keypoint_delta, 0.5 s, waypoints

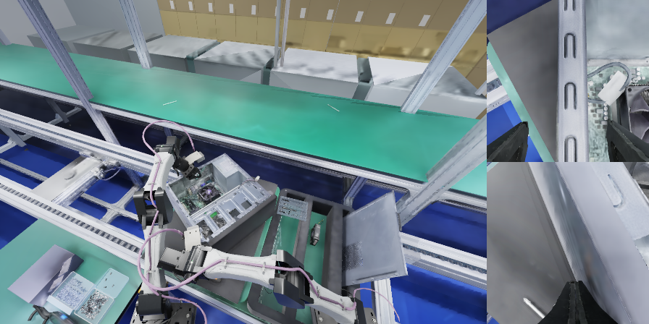R -176 761 289, -16 76 63, 96 -3 28, 0. L -237 733 654, 42 85 32, 63 -2 -77, 56. Camera 872, 0 71 70, 100 0 0

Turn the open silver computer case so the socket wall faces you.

R501495500498500502498500502 L500500500498500504504500497
